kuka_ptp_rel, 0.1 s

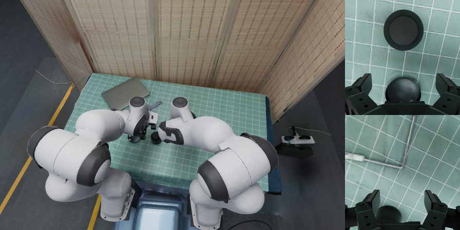R joints 9 -11 23 -158 9 147 52, 335 -54 132, -1 0 -100, -96 -29 1, 60. L joints -7 -13 -12 -165 -6 152 30, 335 138 115, 1 0 -100, -100 -1 -1, 85. Camera -137 -45 1171, 49 2 -87, 8 -100 2

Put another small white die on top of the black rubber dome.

R: PTP_REL {A1 0.22, A2 1.29, A3 1.21, A4 1.19, A5 -0.75, A6 0.16, A7 3.07}
R: GRIP(59.8)
L: PTP_REL {A1 1.09, A2 -0.93, A3 1.42, A4 -0.77, A5 0.53, A6 -0.16, A7 2.02}
